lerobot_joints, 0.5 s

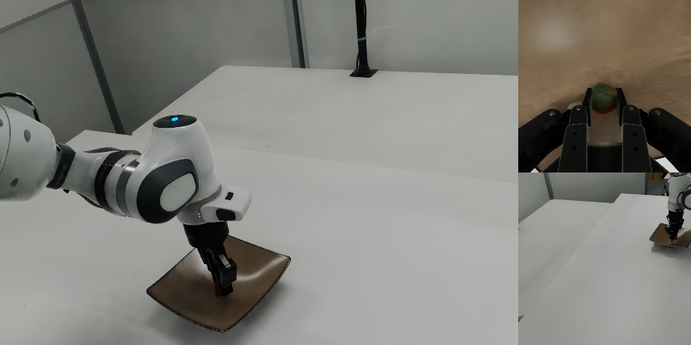R joints -12 2 10 -130 -3 133 24, 521 -28 49, -2 -3 -100, -40 -91 3, 28. Camera 47 -607 739, 63 57 -53, 58 -80 -17
{"j1.pos": -12.1, "j2.pos": 2.5, "j3.pos": 9.6, "j4.pos": -129.6, "j5.pos": -3.5, "j6.pos": 132.6, "j7.pos": 23.8, "grip.pos": 31}

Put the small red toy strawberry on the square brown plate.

{"j1.pos": -11.9, "j2.pos": 2.7, "j3.pos": 10.0, "j4.pos": -130.1, "j5.pos": -1.4, "j6.pos": 134.4, "j7.pos": 22.8, "grip.pos": 0}
